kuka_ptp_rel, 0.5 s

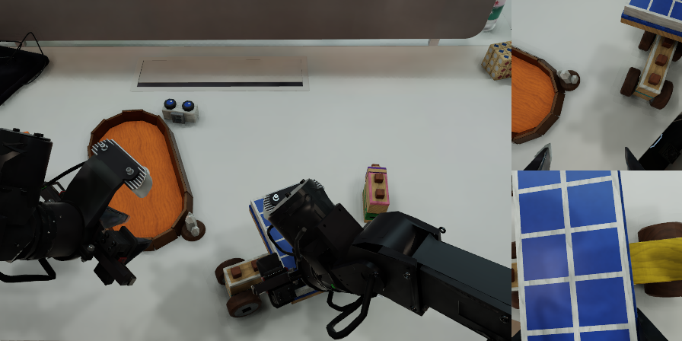R joints 48 89 70 -43 12 22, 282 -49 124, 44 19 -88, 37 -93 -1, 63. L joints -17 68 66 -50 15 23, 287 165 204, 45 -44 -78, -71 -71 -2, 48. Camera -1 3 698, 61 1 -79, 0 -100 -2

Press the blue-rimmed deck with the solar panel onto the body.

R: PTP_REL {A1 -0.12, A2 0.69, A3 -0.46, A4 0.83, A5 -0.28, A6 -0.08}
R: GRIP(50.0)
L: GRIP(47.9)
